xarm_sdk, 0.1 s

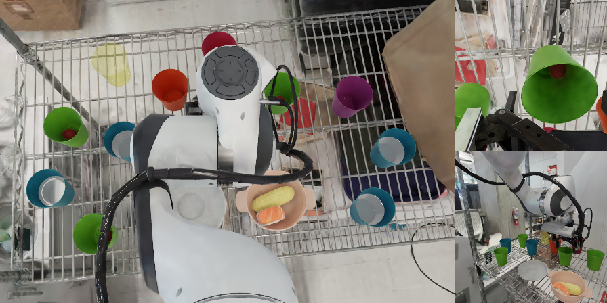R 809 -21 73, 19 1 -98, 2 100 1, 89. Camera 531 -2 855, 25 -2 -97, -8 -100 0
arm.set_servo_cartesian([809.0, -20.9, 73.1, 179.2, 10.9, 178.6])
arm.set_gripper_position(850)

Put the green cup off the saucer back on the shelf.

arm.set_servo_cartesian([802.7, -20.9, 121.2, 179.3, 10.5, 178.6])
arm.set_gripper_position(848)
